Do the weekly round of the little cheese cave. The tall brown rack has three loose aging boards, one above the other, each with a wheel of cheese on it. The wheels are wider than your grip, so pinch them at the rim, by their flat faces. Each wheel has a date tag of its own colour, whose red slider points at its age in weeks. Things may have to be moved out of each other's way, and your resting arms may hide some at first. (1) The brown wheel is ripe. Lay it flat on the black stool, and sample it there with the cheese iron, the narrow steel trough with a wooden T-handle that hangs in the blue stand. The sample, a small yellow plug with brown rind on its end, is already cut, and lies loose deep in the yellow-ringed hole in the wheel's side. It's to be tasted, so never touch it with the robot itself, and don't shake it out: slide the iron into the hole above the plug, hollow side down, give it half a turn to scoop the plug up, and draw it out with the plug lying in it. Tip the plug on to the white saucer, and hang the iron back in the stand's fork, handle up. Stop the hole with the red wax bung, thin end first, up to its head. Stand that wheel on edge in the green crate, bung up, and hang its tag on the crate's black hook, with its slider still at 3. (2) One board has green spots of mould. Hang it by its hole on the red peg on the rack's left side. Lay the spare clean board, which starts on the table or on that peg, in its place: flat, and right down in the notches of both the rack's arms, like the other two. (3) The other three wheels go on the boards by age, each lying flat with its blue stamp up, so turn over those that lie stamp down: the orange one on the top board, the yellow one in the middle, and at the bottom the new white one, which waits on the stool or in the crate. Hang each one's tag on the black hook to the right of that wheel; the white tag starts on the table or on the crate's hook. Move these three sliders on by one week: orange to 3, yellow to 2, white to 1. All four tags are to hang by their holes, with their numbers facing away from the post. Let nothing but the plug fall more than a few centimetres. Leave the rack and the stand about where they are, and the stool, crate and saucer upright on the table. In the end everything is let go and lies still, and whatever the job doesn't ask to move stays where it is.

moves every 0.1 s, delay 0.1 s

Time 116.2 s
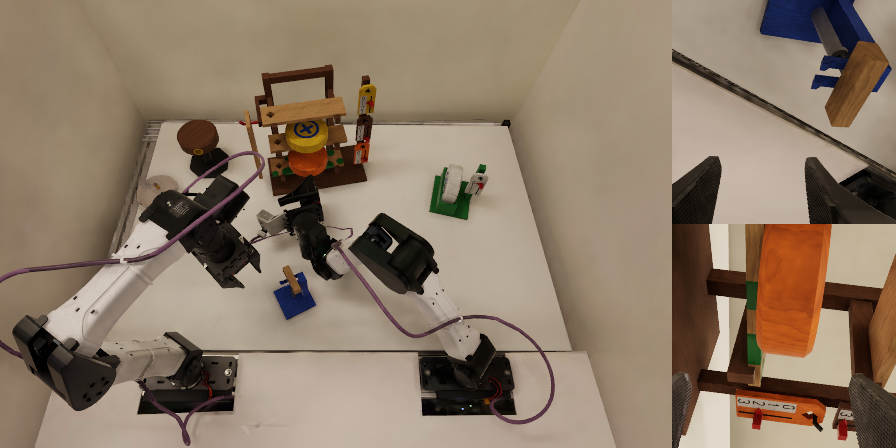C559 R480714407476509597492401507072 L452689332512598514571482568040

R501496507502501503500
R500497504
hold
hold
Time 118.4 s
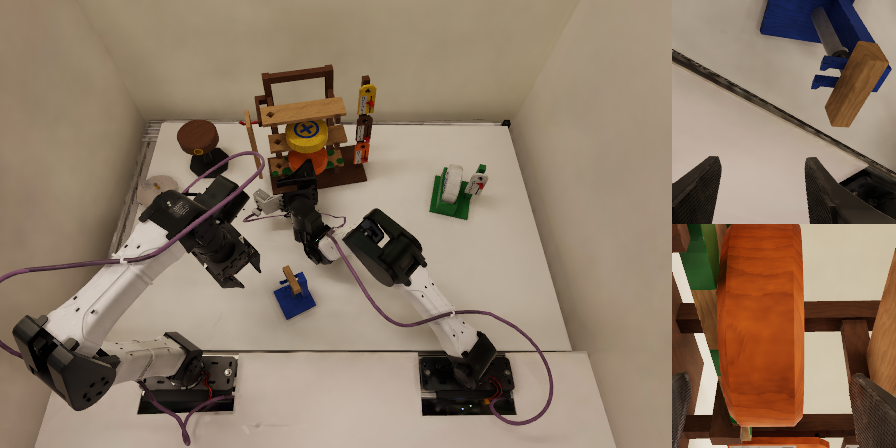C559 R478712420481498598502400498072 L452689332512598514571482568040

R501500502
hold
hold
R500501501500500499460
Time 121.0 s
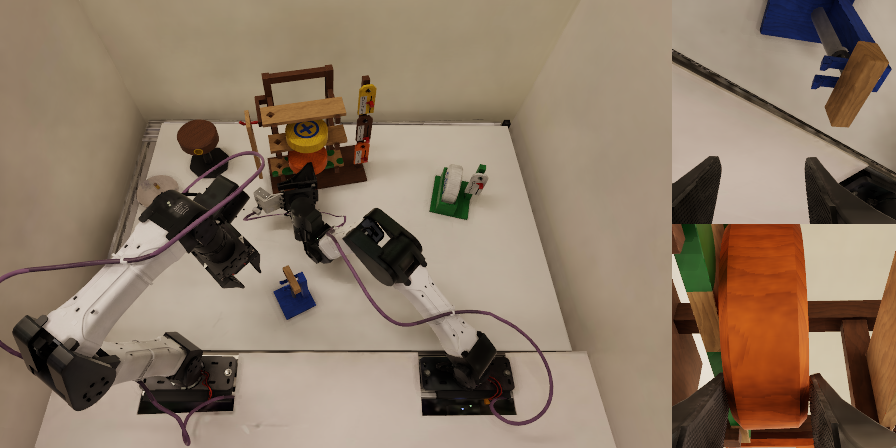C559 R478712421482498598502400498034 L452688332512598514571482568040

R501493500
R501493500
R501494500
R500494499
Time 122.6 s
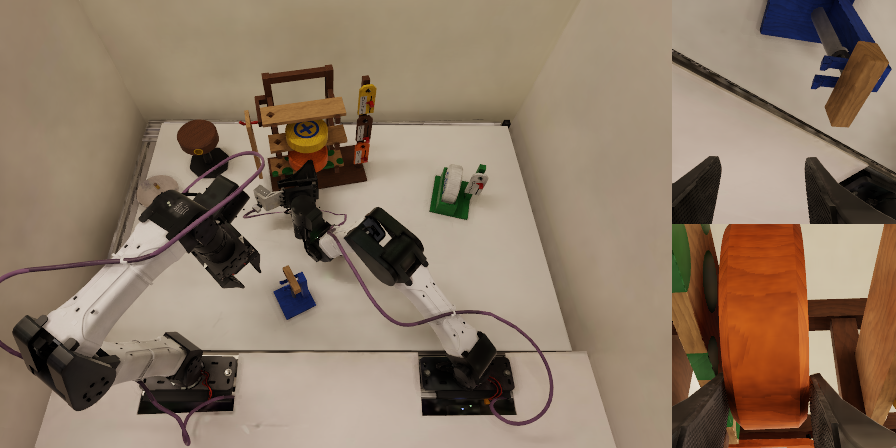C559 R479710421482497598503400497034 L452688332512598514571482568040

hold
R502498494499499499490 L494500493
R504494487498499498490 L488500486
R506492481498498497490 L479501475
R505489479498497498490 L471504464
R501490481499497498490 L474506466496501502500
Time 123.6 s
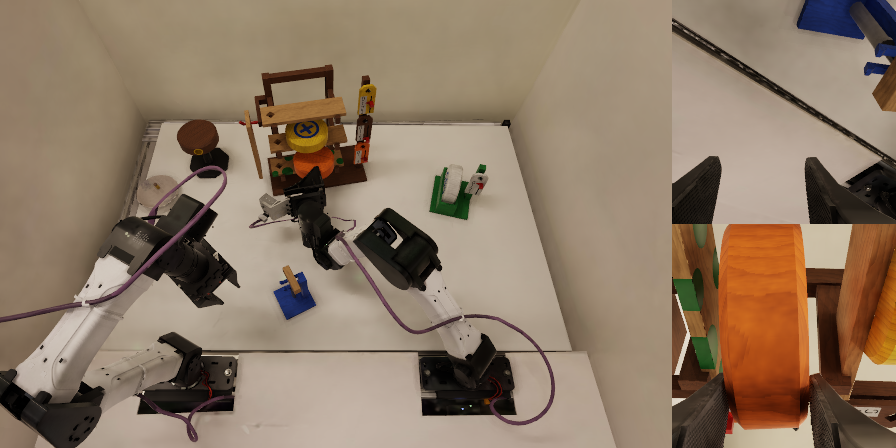C559 R483707411480502598498400502034 L442687322514597518568477570040

R505493457496494496490 L495507490496503502500
R507489456496494496490 L497507493495503502500
R504491469497496498490 L498508494495502502500
R504488472498498498490 L498507494495502502500
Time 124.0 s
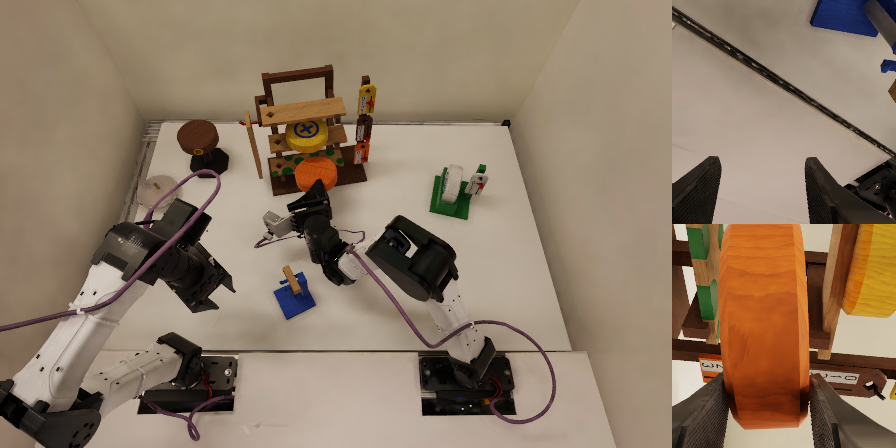C559 R485703398474506596494400504034 L441687321514597518569478569040

R506487473498499498490 L498506495496502502500
R510489468496499496490 L499504496498501501500
R511484466496500496490 L499502498
R511480466497500497490
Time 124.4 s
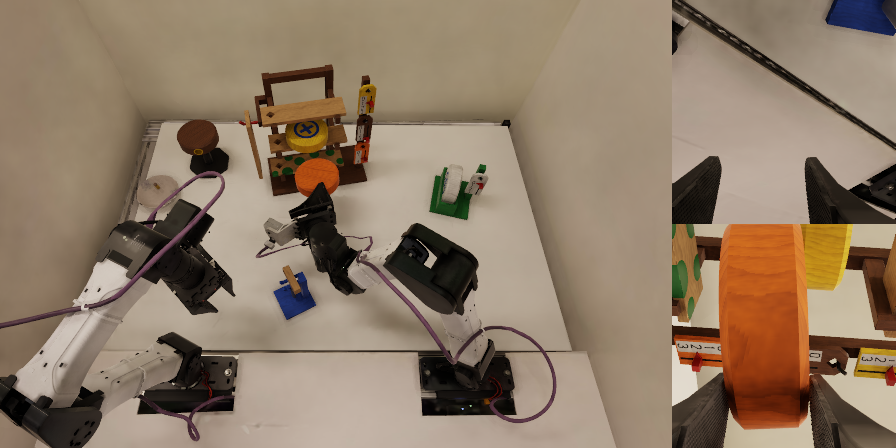C559 R487694390470504595495400503034 L440688319512598514570482569040

R512482467496501497490
R509498477495502495490
R509501477494502494490
R509502475494502493490
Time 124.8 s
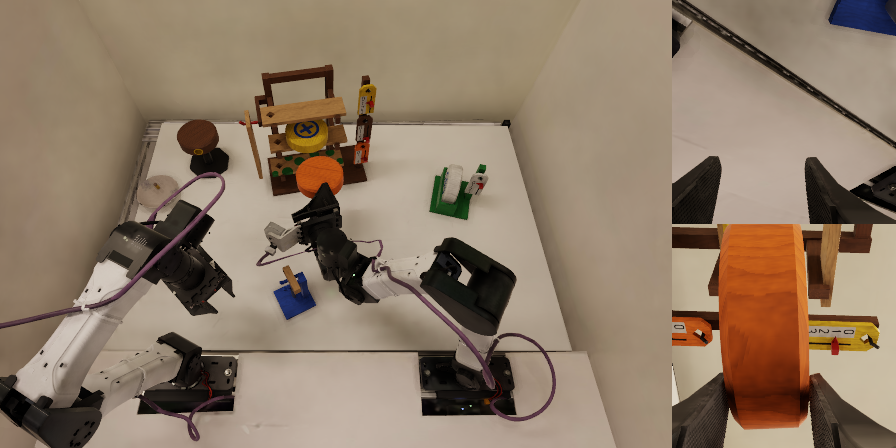C559 R489681380469501595499400501034 L440689319512598514570482569040

R512499469494501493490
R509500476495501494490
R509497477495501495490
R510499477495502494490
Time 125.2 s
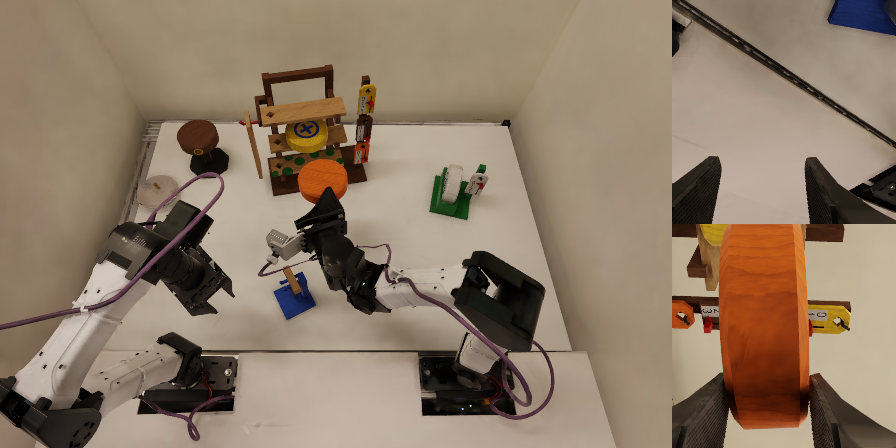C559 R491673372467501594499400501034 L440689319512598514570481569040

R511499471494502493490
R508504477494501493490
R508499481495501494490
R509497485495500493490
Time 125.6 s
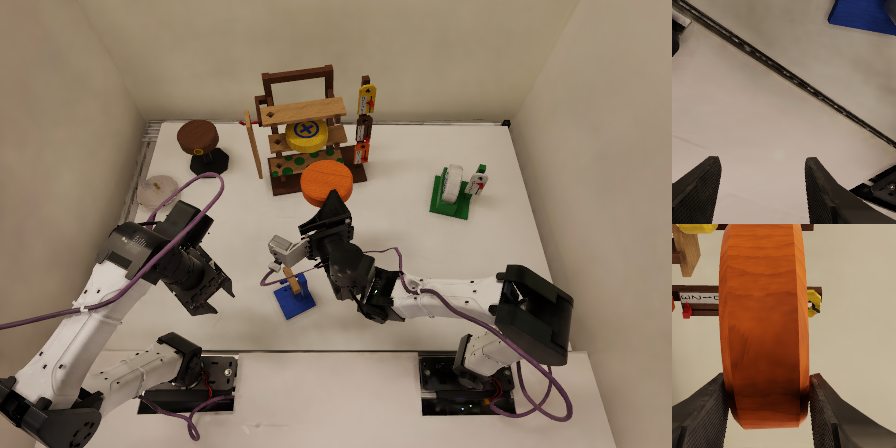C559 R494665364466500594501400501034 L440689319512598514570481569040

R505504489495500491490
R500500505496497494490
R494499522497494495490
R487502538497491495490
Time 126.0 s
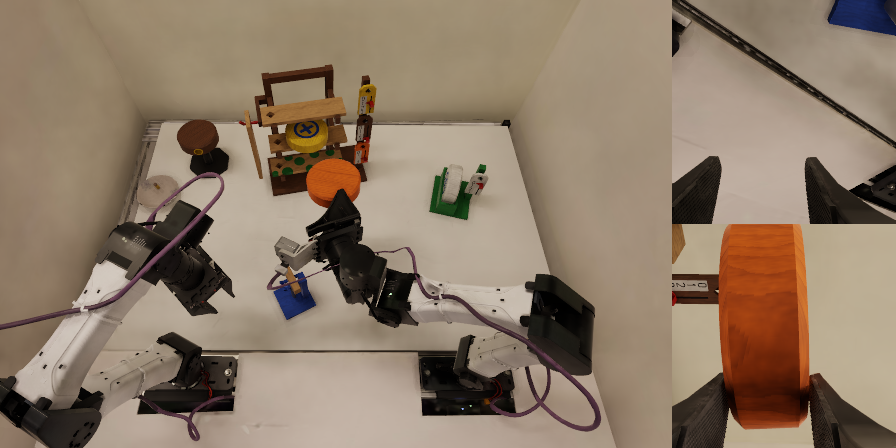C559 R497660361464501593500400501034 L440689319512598514570481569040

R484500546498490497490
R477501546499487498490
R474508531498488496490
R471509531498487497490
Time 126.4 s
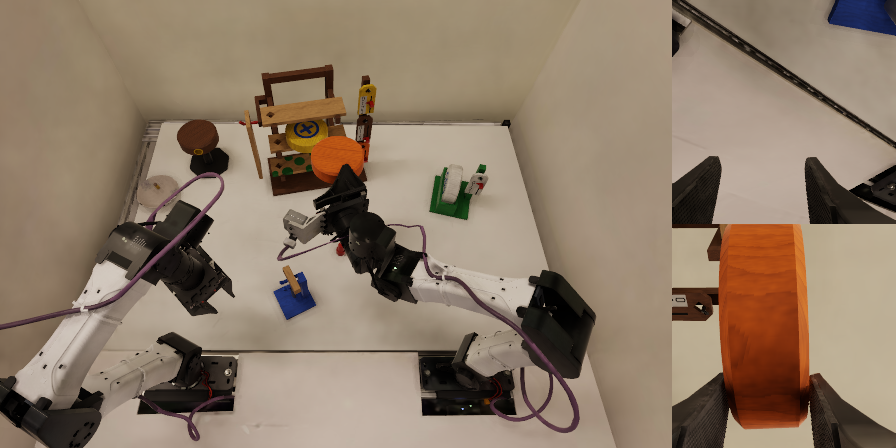C559 R499657375461500592501400501034 L440689319512598514570481569040

R473503534499487499490
R474498538500487500490
R478499539500489500490
R479501532500490500490
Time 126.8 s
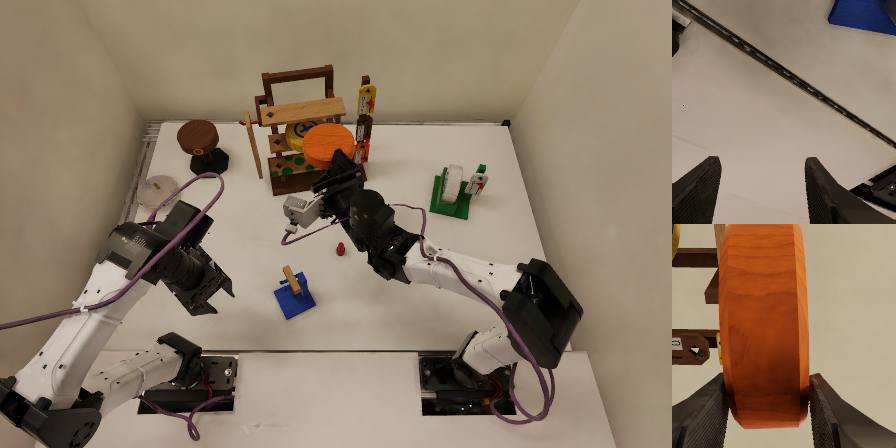C559 R496657384453501588501400502034 L440689319512598514570481569040

R479502521500491500490
R481503513493493511490
R484503507486495522490
R486502507474496539490
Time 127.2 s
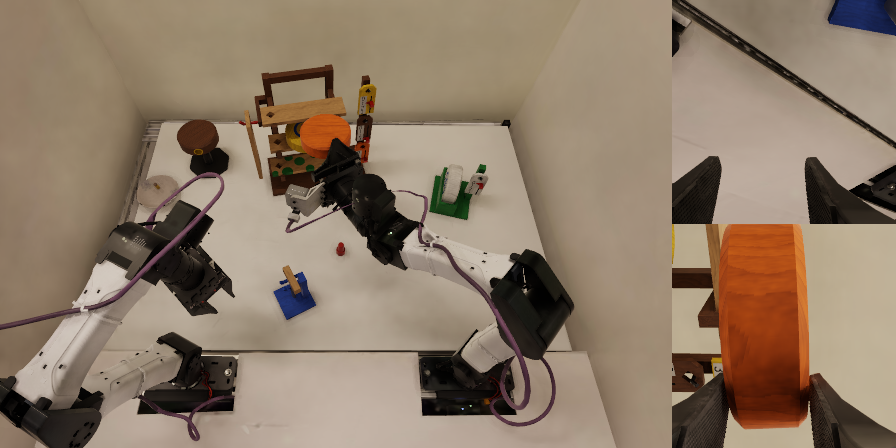C559 R494657390448501585504400503034 L440689319512598514570481569040

R488504506464497552490
R490506507456498560490
R491508505452498564490
R491508503450498566490
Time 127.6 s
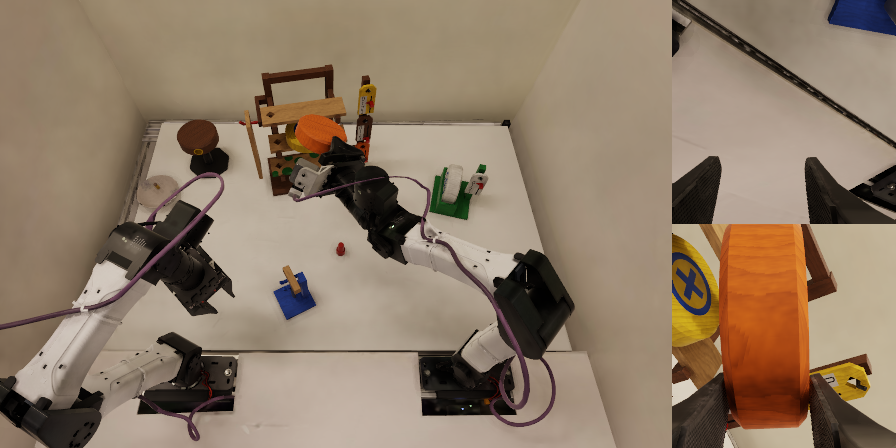C559 R493655391447499585546416528034 L440689319512598514570481569040

R491506501450497568490
R491503500450497569490
R490500500451497570490
R489498499451497570490
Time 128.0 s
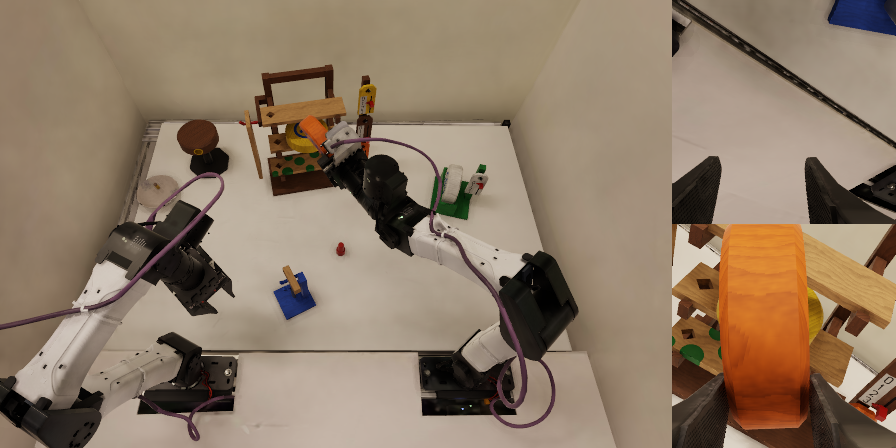C559 R495657392448502585582475551034 L440689319512598514570481569040

R489497498451497570490
R489497498450497570490
R490498498450497570490
R491500498450497570490
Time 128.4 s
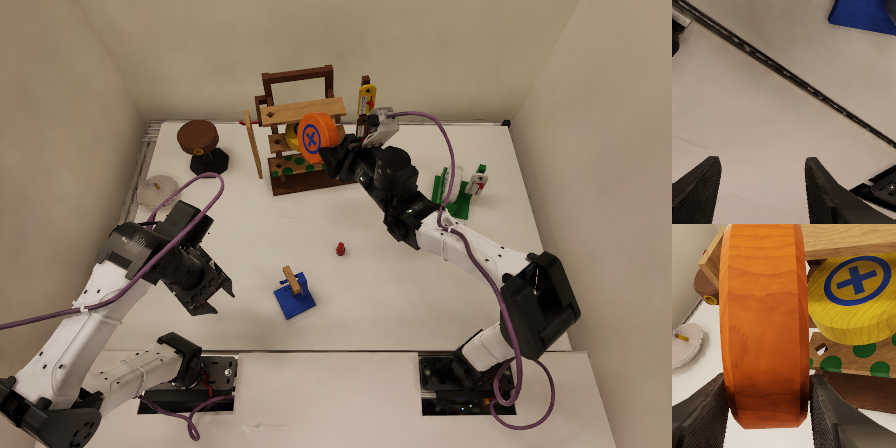C559 R495656393448502585575549545034 L440689319512598514570481569040

R491503498450497570490
R492504499455497563490
R493502501461498557490
R492502509473499540490
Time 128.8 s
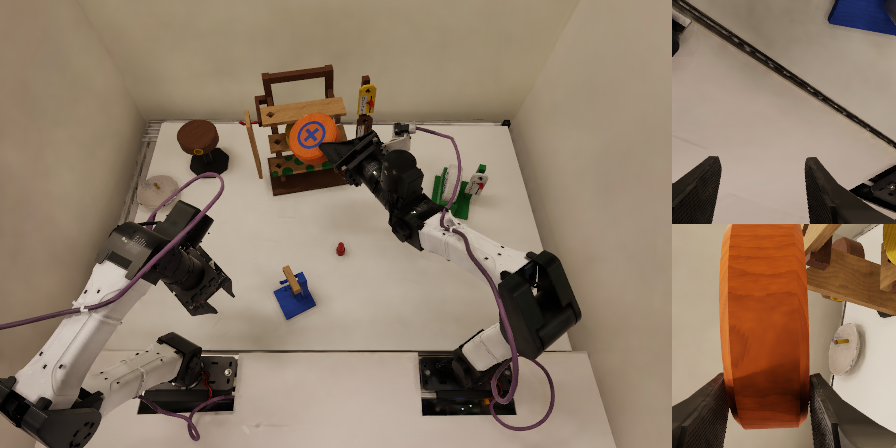C559 R495657392446504584528595514034 L440689319512598514570481569040

R492504515483500525490
R491508519489500514490
R492510519493500508490
R491506518495500505490
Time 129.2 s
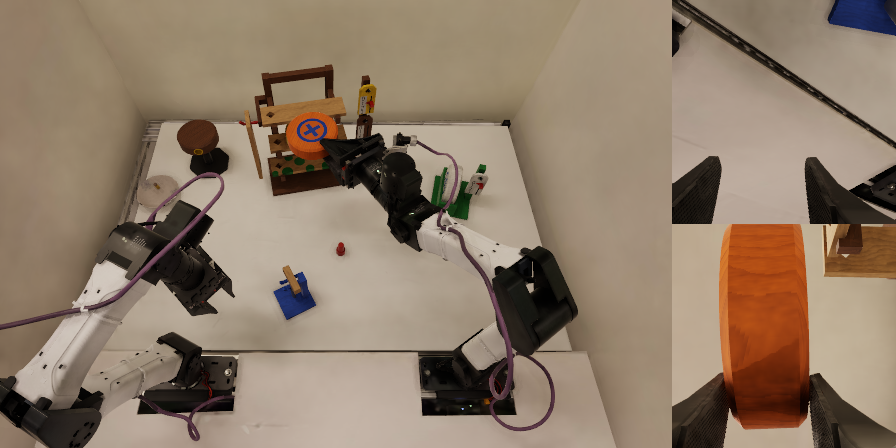C559 R494657393446503584505600499034 L440689319512598514570481569040

R491499517498500505490
R491496518499500504490
R491498519499500504490
R492502519498500503490
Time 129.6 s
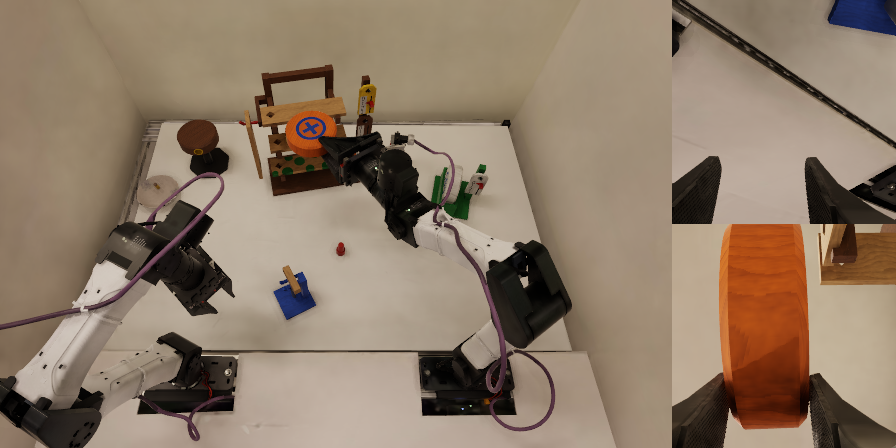C559 R493658395446504584503600498034 L440689319512598514570481569040

R492503516498500503490
R493503512498500503490
R493502510498499503490
R493502510498499503490
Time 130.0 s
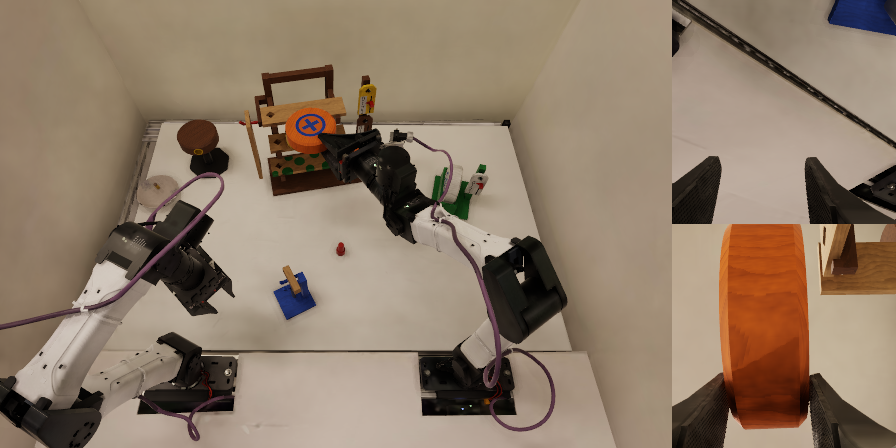C559 R493658397447504584503600498034 L440689319512598514570481569040

R493502510498499503490
R494502509498500503490
R497502505
hold
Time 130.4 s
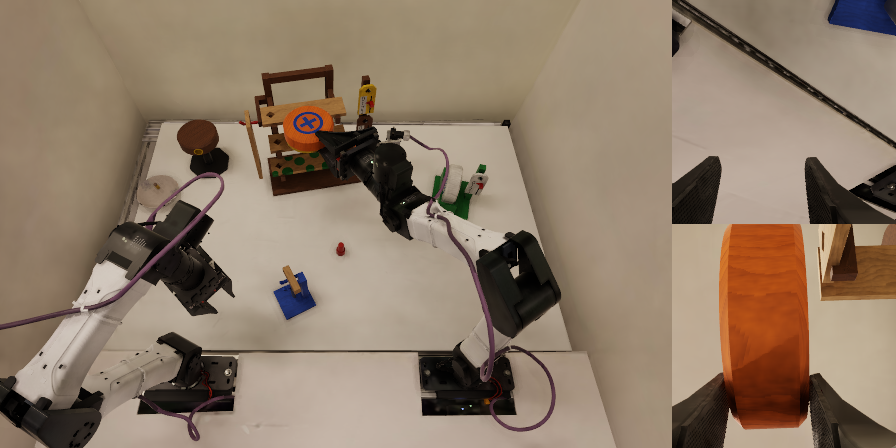C559 R491659400446505584501600495034 L440689319512598514570481569040

R500496500
R500496500
R500497500
hold
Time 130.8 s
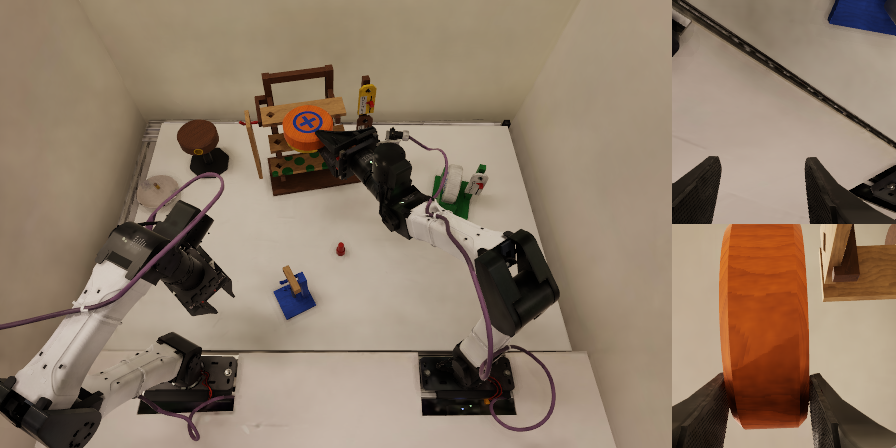C559 R491658400446504584500600495034 L440689319512598514570481569040

hold
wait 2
R498501508
R497502517501501499490
R494503528501502500490
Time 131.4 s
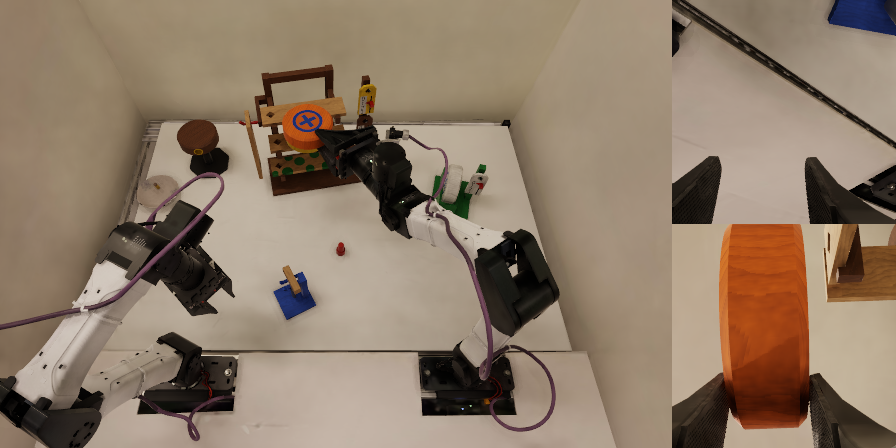C559 R491657401446503584499600496034 L440689319512598514570481569040

R493507535
R492509537500503499490
R492508535
R495505523
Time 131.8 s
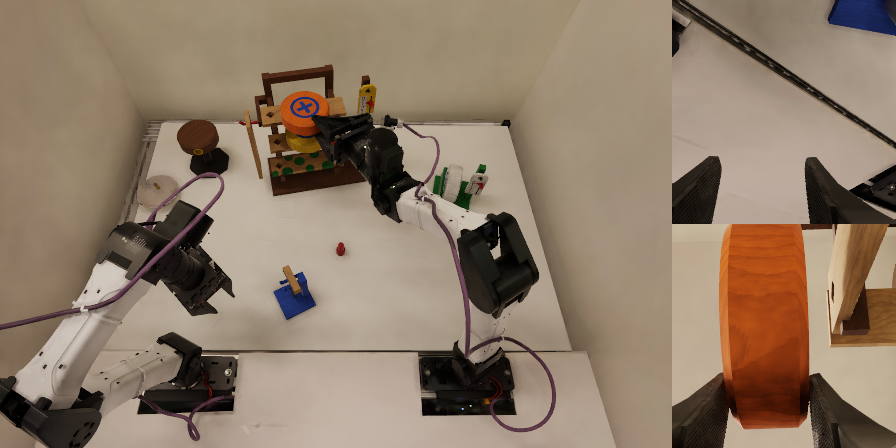C559 R489658412448502586499600497034 L440689319512598514570481569040

R496505519
R496507517500501499490
R495507518
R496510514
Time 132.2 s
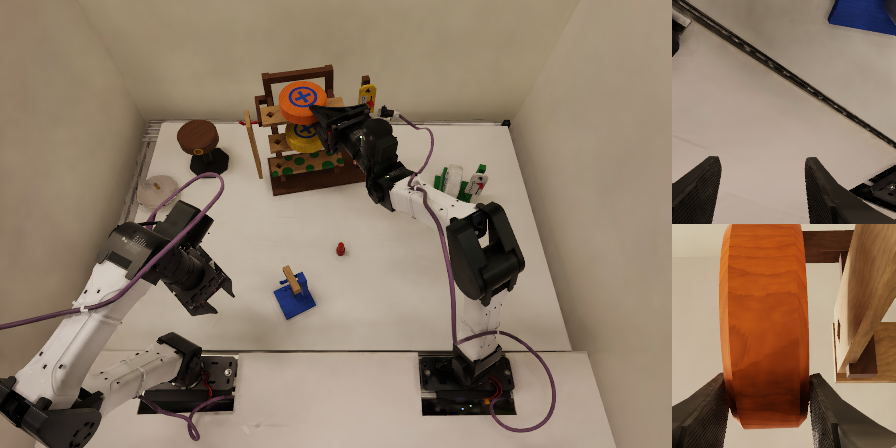C559 R488658419450500586498600499034 L440689319512598514570481569040

R498513510
R499511508498501498490
R498510508
R498510508
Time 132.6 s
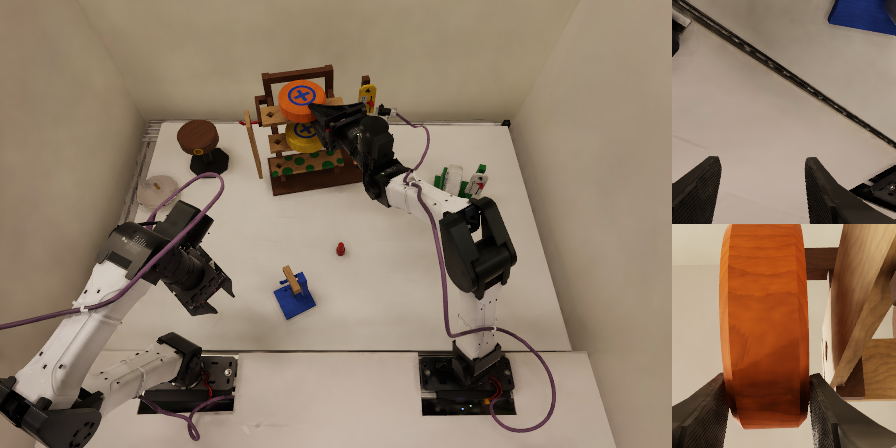C559 R487660422450501587498600498034 L440689319512598514570481569040

R499513506
R500515504497501497490
R500514503497501497490
R500511502498500498490
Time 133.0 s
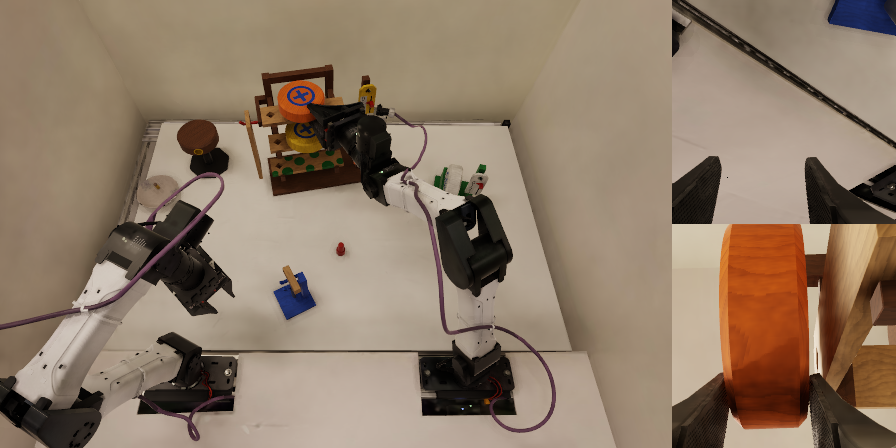C559 R486662423450502587498600497034 L440689319512598514570481569040

R500510501
R500510501
R500509501
R500509501
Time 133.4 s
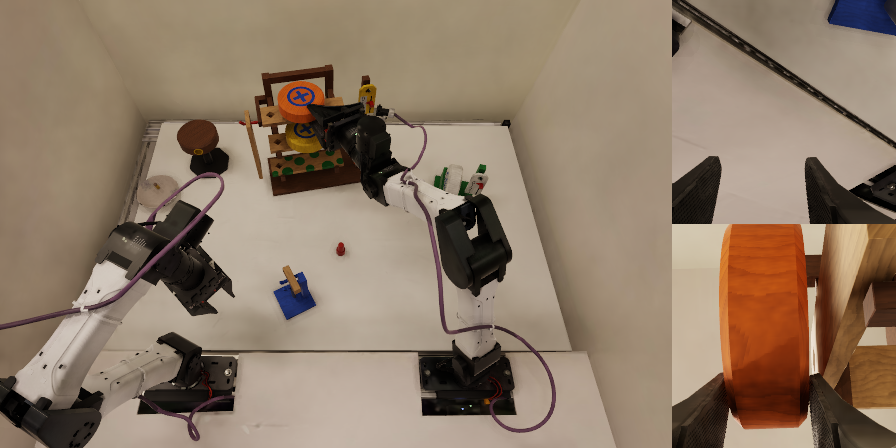C559 R486663424450502587499600497034 L440689319512598514570481569040

R500509501
R500508501
R501507501
R501505500
R501504500
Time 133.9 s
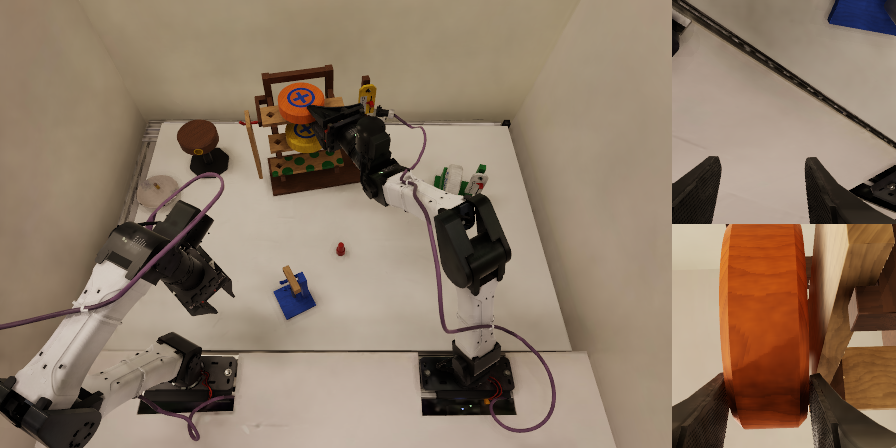C559 R486664424450503587499600496034 L440689319512598514570481569040

R500504499
R500504499
R500504499
R500504499
R500504499
R500504499
R500503499
R500503499
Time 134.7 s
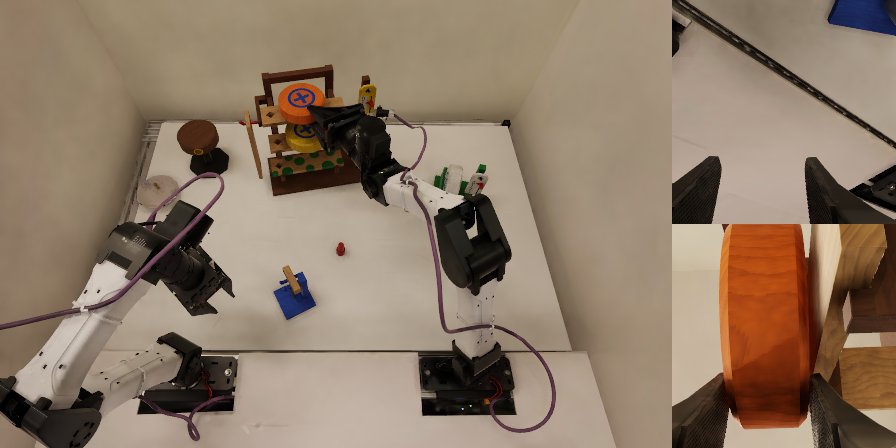C559 R487664424450503587499600496034 L440689319512598514570481569040

R500502499
R500502499
R500502499
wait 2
R500500500500500500539
R500499500500500500539
R500499500500500500536
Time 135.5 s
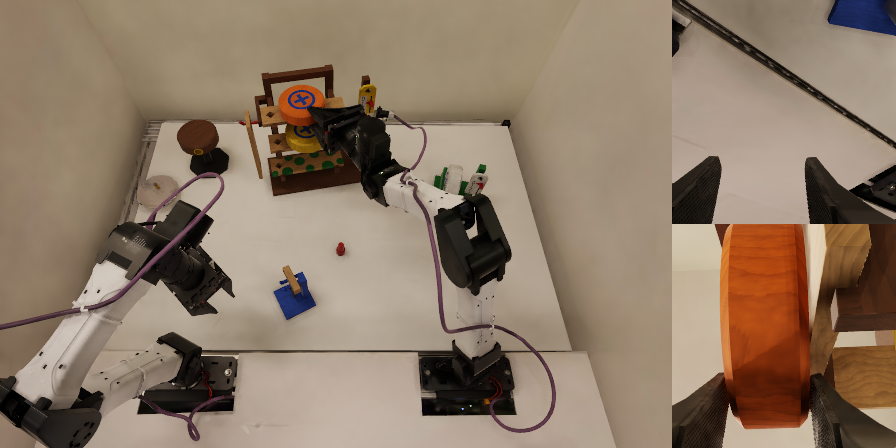C559 R487665424450503587500600496052 L440689319512598514570481569040

hold
R500502500
R500502500
R500502500
R501502497
R503502495
R504502494
R504502494
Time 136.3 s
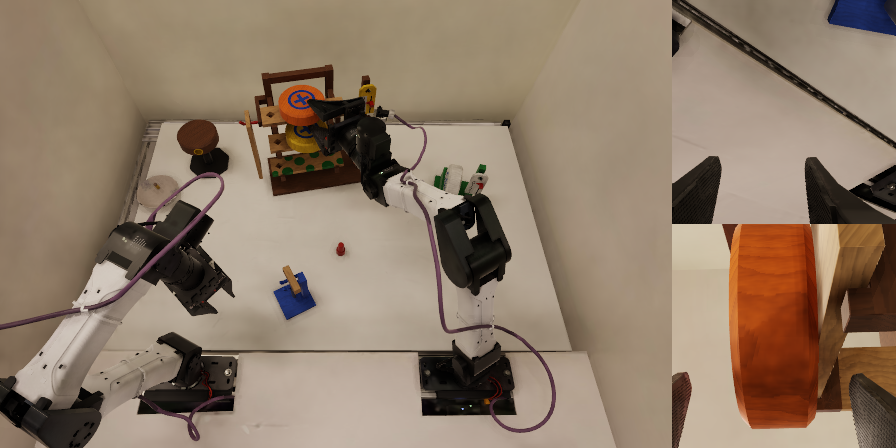C559 R487665424450503587500600496072 L440689319512598514570481569040

R503500495
R502498496
R502498497
R502498497
R502498497
R502498497
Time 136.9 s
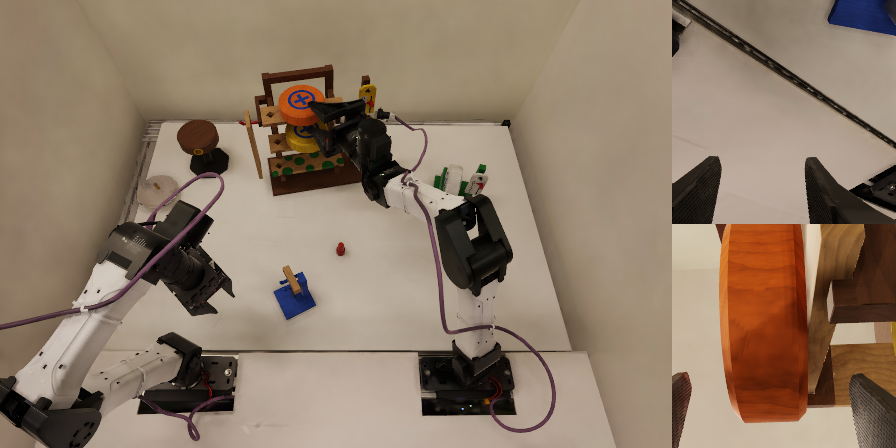C559 R487665423450504587500600496072 L440689319512598514570481569040

R501499498
hold
R500503500
R500504500
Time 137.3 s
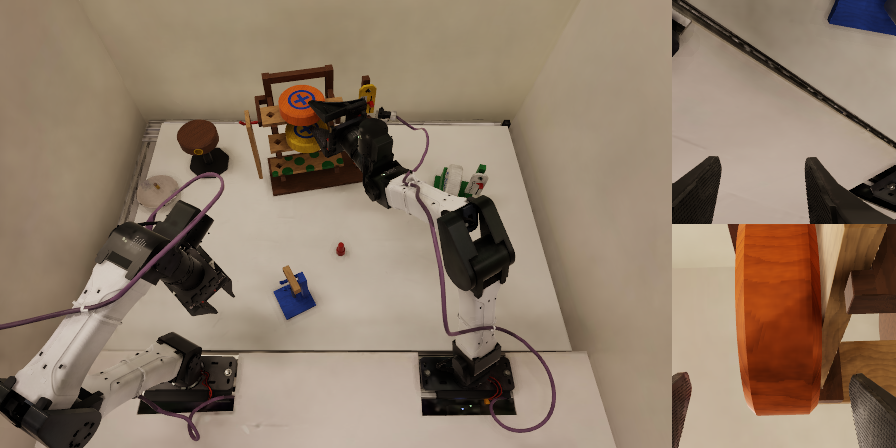C559 R487664422450503587499600496072 L440689319512598514570481569040

R500504500
R499503500
R500502500
R500501501
R504502495499501499500 L501500510503502502494
R507501488498500499500 L501500519507503505494
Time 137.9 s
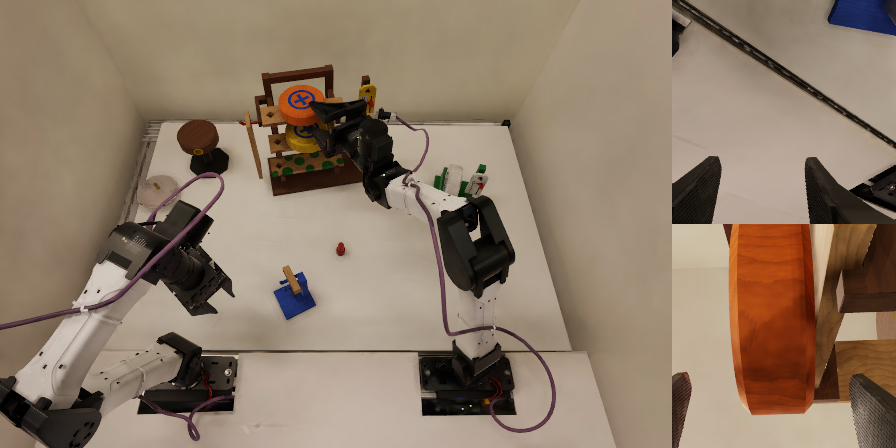C559 R488665422450504587500600496072 L440689319512598514570481569038

R511502481 L503499533512505508500
R514497478499501499500 L502497544517507511500
R510494483 L502495541517506510500
R506506483500501500474 L502492547520507510500
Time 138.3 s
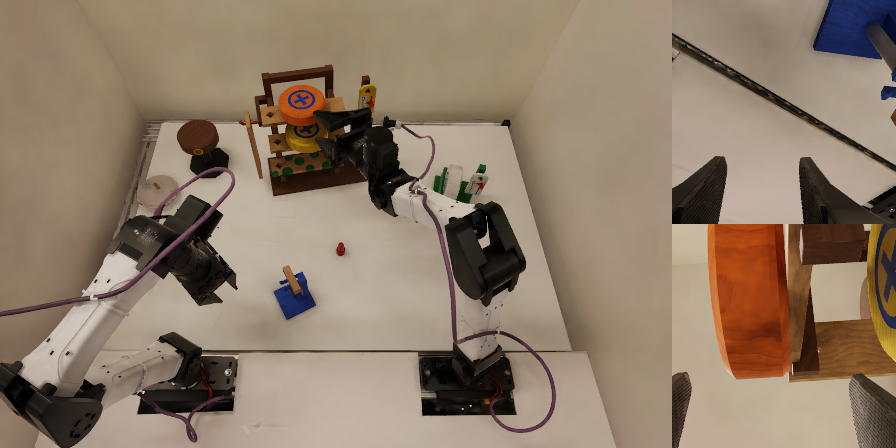C559 R491666416451507587502600492072 L441690326507598520573482565034

R504520484500501500474 L501490550523507511500
R503526486499502499482 L501489544521507510500
R498527485 L502489544520507510500
R495521485504502501500 L501489544520507510500
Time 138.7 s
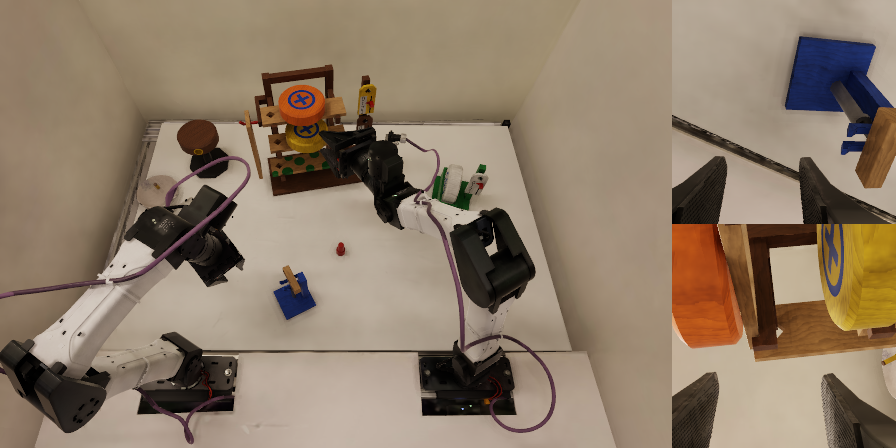C559 R493675411451513586504599488046 L442691337500594533578479559034

R494524483505503502500 L501488547521507511500
R496515489505503502500 L501488537517506508500
R497518494505503502500 L502488537517506509500
R497524499504504502500 L502488538517506509500
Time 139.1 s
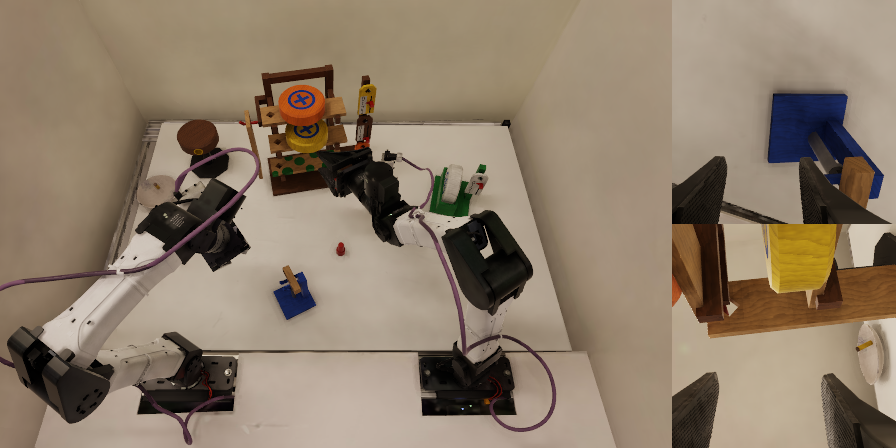C559 R492683405451513586505599487046 L443690347496589545583477552034

R496539498502504501500 L503489543519507511500
R495538499501503500500 L502490535516505509500
R495538503501503499500 L502490536516505509500
R496534509502503500500 L501492537517505510500
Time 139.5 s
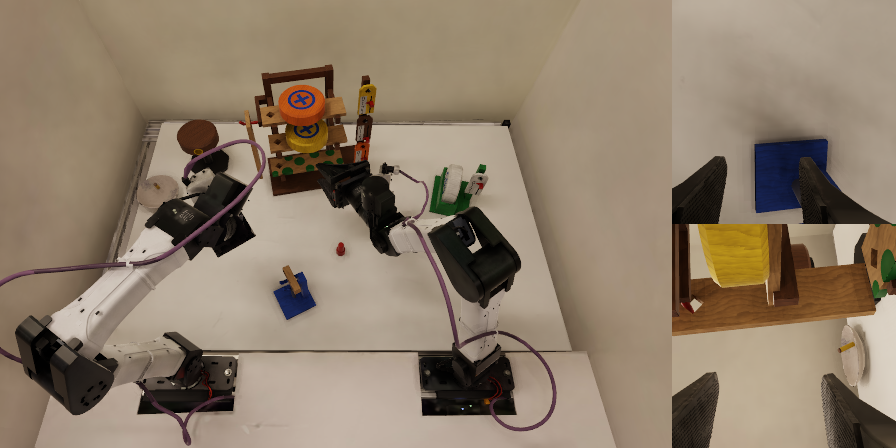C559 R491693403452514586506599487046 L445689357493582556586476545034

R496539513503504500500 L501494541518506512500
R497534511502503500500 L501496532514505510500
R497533514502503500500 L501494534515505510500
R497527517504503501500 L502492537517505511500
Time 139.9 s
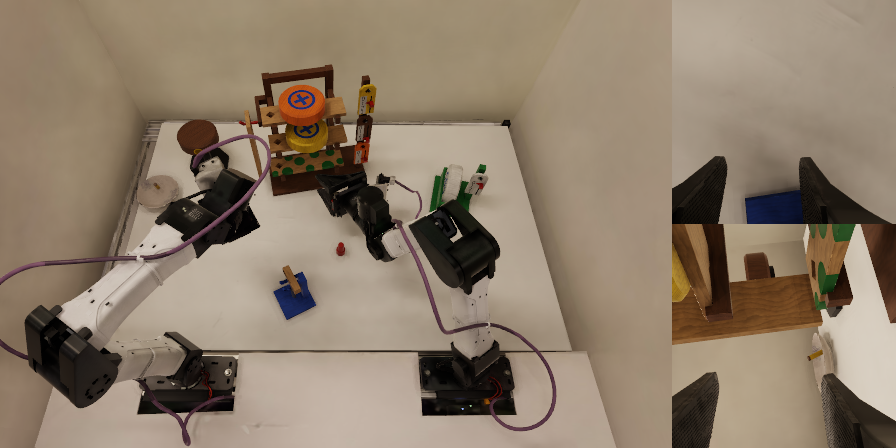C559 R491706404453517586507599485046 L446688365491575566590478538034

R496530522504504501500 L502493541518506512500
R494530527504504501500 L503492547520506513500
R492525531505504502500 L503490552523507514500
R493511528507504503500 L502488545521505511500
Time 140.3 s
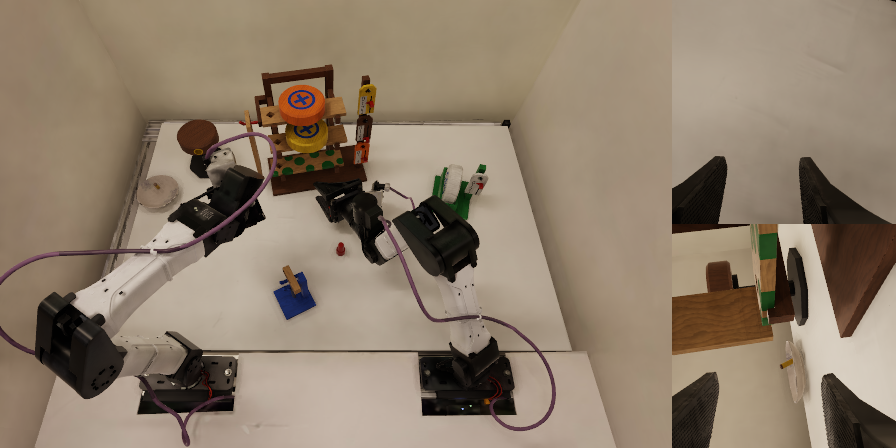C559 R489717408453519586508598483046 L447689375490565575594481529034

R493501529508504503500 L501486547522505512500
R493496528508504504500 L501482550523505512500
R494494524508503503500 L500483541520503510500
R498498518506503502500 L500484543520503510500
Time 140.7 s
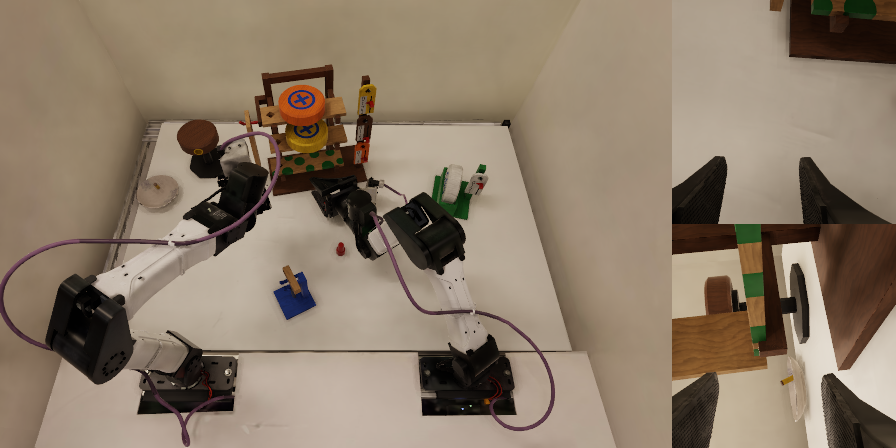C559 R486719414453514587506599487046 L449690387490551585597487519034

R502502511504503501500 L500482543521504510500
R502503509503503501500 L499482537519503508500
R501502508503503501500 L498485534516502507500
R501502508503503501500 L499484530514501506500
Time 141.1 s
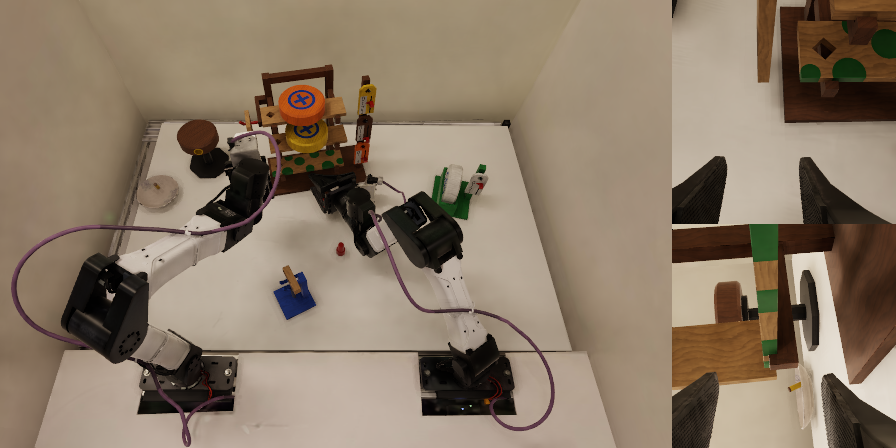C559 R485718416454512588505599489046 L450690398490539592599493513034

R501502507502502500500 L499484530513501505500
R502500505 L499486527512501504500
R501498503 L500483521511500502500
R501497502 L501480518510500500500
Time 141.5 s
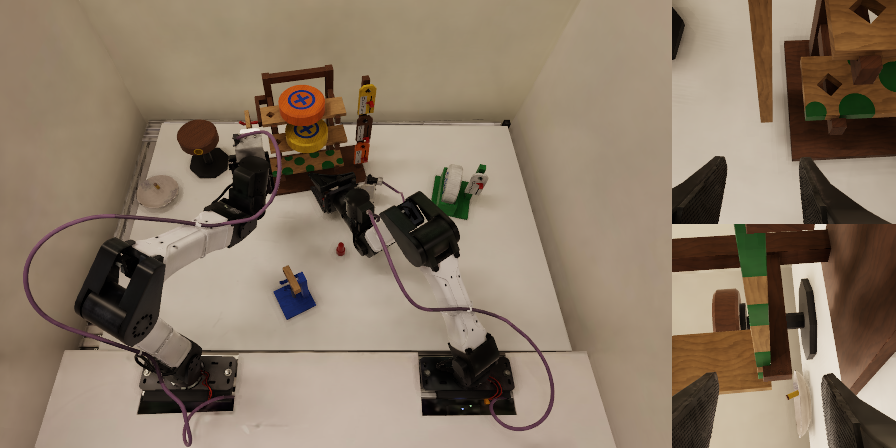C559 R486719418455510589505599491046 L449691405489532594599498512034

L501481516508500500500
L500482516507499500500
L500483517506499499500
L501481518506499499500
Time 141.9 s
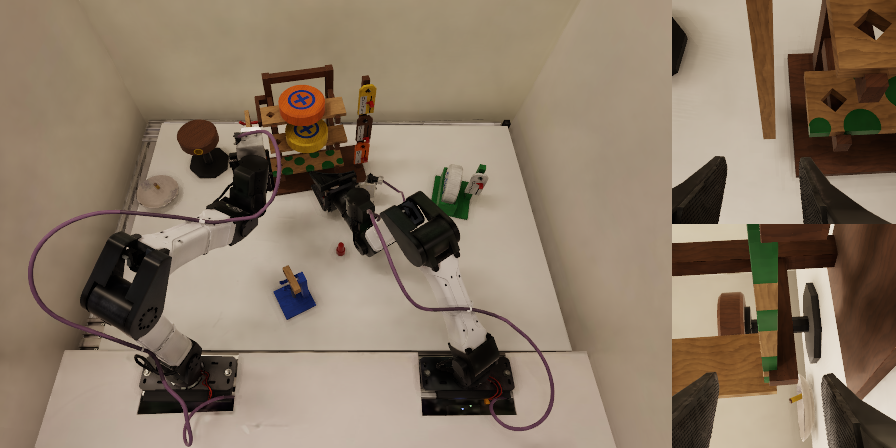C559 R486718418456510589504600491046 L449692407488531594599499513034

L501480518506499499500
L501480515506499499500
L502482511506500499500
L502482508506500499500
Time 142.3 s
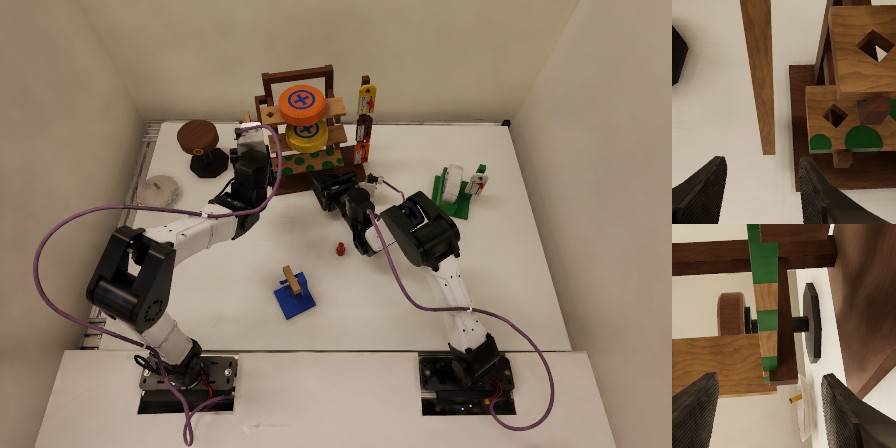C559 R486718418456510589504600491046 L449691410487531594599499514034

L502482508506500499500
L502482508506500499500
L502482508506500499500
L502484507505500499500
L501487505504500499500
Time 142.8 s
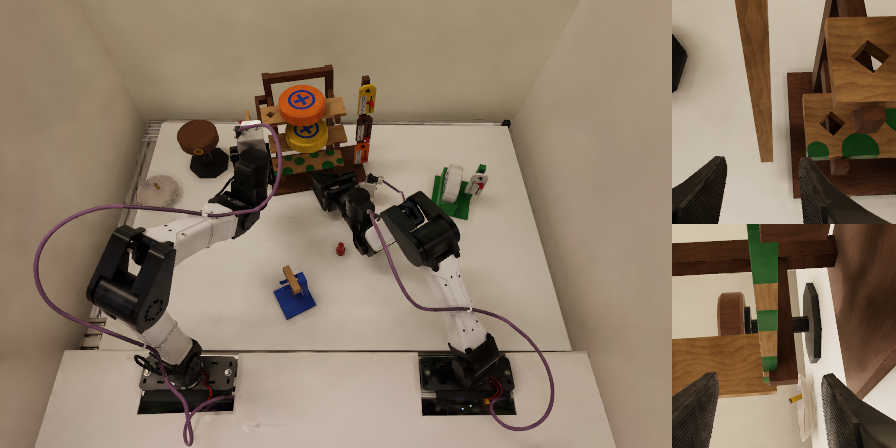C559 R486718418456510589504600491046 L449689411488529595599498514034

L500494502
hold
hold
hold
